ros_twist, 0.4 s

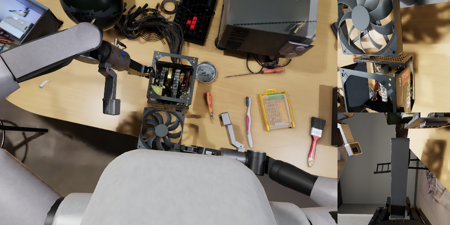R 147 -4 104, 12 99 0, 0 0 -100, 25. L 377 101 137, 7 -47 -88, 15 88 -46, 12. Camera 120 25 834, 19 1 -98, 5 -100 0

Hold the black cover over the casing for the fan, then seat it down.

right_twist: {linear: {x: 0.000, y: 0.000, z: 0.000}, angular: {x: 0.00, y: 0.00, z: 0.00}}
right_gripper: {position: 0.000}
left_twist: {linear: {x: 0.011, y: 0.004, z: -0.001}, angular: {x: -0.02, y: 0.17, z: -0.03}}
left_gripper: {position: 0.000}
